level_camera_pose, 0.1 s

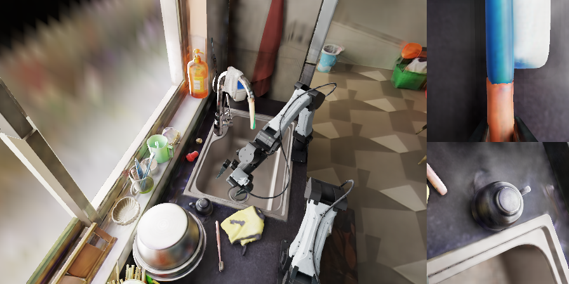R 60 845 545, -62 73 -28, -74 -44 51, 97. L 181 955 103, -22 94 -26, -80 -2 60, 16. Camera 982, 0 74 68, 100 0 0
R515711386438573472426456551097 L545739276478594474420498560016

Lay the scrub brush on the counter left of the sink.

R511715385448581475427472562098 L546741276479594474420499560000
